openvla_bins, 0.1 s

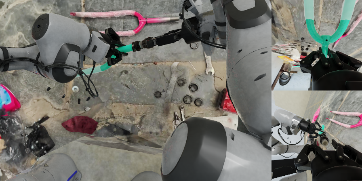R 60 -171 714, -86 12 50, 42 -37 82, 69. L -47 -155 793, 56 1 83, -9 -99 7, 26. Camera 993, -9 -7 -99

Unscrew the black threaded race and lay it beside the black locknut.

128 128 128 128 128 128 196 128 128 128 128 128 128 0
